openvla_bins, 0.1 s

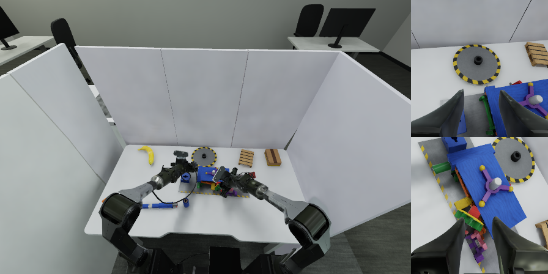R 90 234 879, -32 21 92, 50 -79 36, 35. L -81 147 923, 34 -8 94, 94 11 -33, 45. Camera 944, 0 -68 -73

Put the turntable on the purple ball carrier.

128 134 127 136 122 125 172 133 120 140 123 127 134 120
